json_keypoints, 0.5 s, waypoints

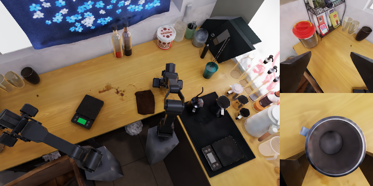R 297 -361 14, 31 -16 -94, -44 -90 0, 75. L 248 461 291, 55 56 -62, 71 -70 -1, 86. Camera -195 17 1143, 40 -15 -90, -36 -93 0
{"right": {"points": [260.2, -341.8, 126.7, 318.1, -317.8, 13.8, 276.0, -403.2, 14.3]}, "left": {"points": [182.2, 393.7, 365.8, 285.6, 423.3, 290.7, 210.4, 498.0, 291.5]}}

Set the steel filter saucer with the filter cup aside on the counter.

{"right": {"points": [260.6, -341.7, 126.2, 319.8, -312.7, 12.8, 272.7, -407.7, 13.5]}, "left": {"points": [182.4, 394.4, 365.9, 285.4, 424.1, 290.3, 210.1, 498.7, 291.2]}}
